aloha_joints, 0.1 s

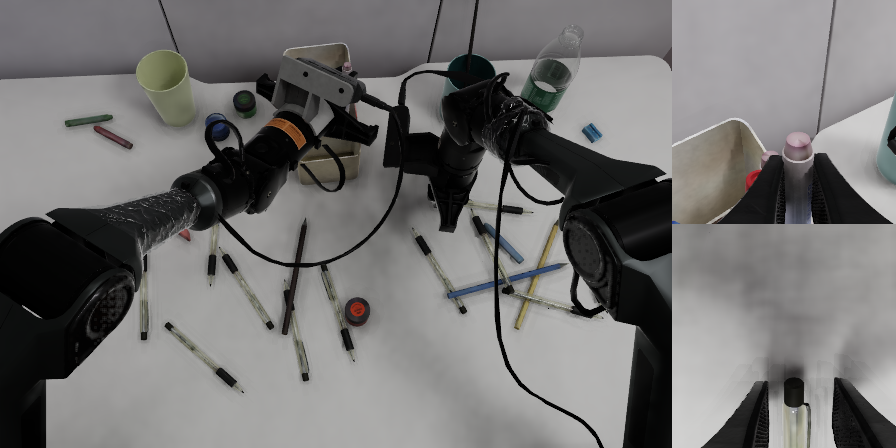R joints 18 127 -87 -3 51 -61, 404 -169 20, 2 1 -100, 98 -17 2, 25. L joints -33 124 -78 0 -27 1, 508 -31 159, 80 -52 -29, -54 -84 4, 12. Camera 18 0 838, 39 -2 -92, -4 -100 0
[-0.579, 2.172, -1.360, -0.008, -0.470, 0.026, 0.12, 0.319, 2.209, -1.516, -0.056, 0.893, -1.057, 0.25]

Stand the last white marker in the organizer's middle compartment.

[-0.573, 2.196, -1.337, 0.002, -0.524, 0.020, 0.00, 0.315, 2.227, -1.513, -0.045, 0.883, -1.066, 0.25]
